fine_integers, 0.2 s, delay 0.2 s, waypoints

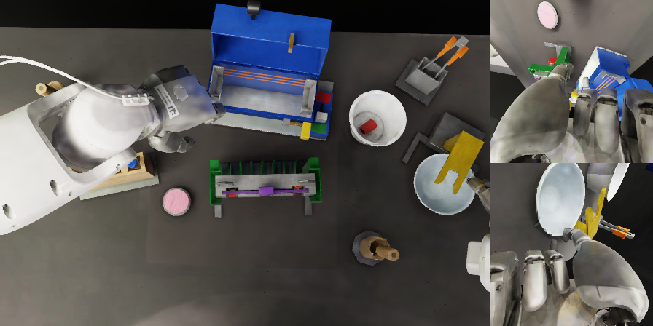R 416 -389 56, 51 37 -77, 5 89 46, 22, tips -51 -72 198, -48 -99 197, -29 -70 100, -9 -76 95, 9 -85 85. L 472 98 151, -1 -1 -100, 80 -60 -1, 31, tips -47 77 194, -44 115 194, -23 78 97, -4 79 91, 17 85 83. Camera 302 11 866, 16 1 -99, 4 -100 -1
41594,-38940,5618,2360,25480,6001,2162,-5106,-7152,19817,-4769,-9932,19712,-2924,-7042,10008,-907,-7552,9507,851,-8481,8460,47165,9753,15117,-28053,-14104,229,3122,-4682,7672,19441,-4443,11530,19424,-2343,7764,9725,-369,7881,9054,1652,8535,8328

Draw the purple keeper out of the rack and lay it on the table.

41577,-38883,5622,2350,25471,5999,2400,-5057,-7247,19776,-4729,-9838,19671,-2922,-7040,10010,-907,-7551,9507,848,-8484,8458,43252,289,18196,-30306,-6801,-7357,3240,-4635,7784,19406,-4384,11369,19372,-2347,7769,9718,-363,7872,9065,1652,8535,8328
